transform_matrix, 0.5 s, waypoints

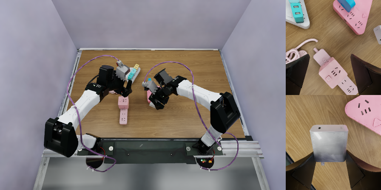R 244 -55 85, 4 44 -90, 90 -41 -16, 52. L 319 136 161, 55 -56 -61, -65 -75 11, 79. Camera -155 34 940, 48 0 -88, 0 -100 0
right matrix: 0.437 0.898 0.039 0.244 0.801 -0.409 0.437 -0.055 0.409 -0.160 -0.898 0.085; gripper: 0.052
left matrix: 0.523 -0.650 0.552 0.319 -0.340 -0.753 -0.564 0.136 0.782 0.107 -0.614 0.161; gripper: 0.079

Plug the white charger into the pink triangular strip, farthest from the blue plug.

right matrix: 0.171 0.961 -0.217 0.223 0.721 0.029 0.693 -0.021 0.672 -0.275 -0.688 0.148; gripper: 0.012
left matrix: 0.348 -0.854 0.386 0.252 -0.143 -0.455 -0.879 0.110 0.927 0.251 -0.280 0.170
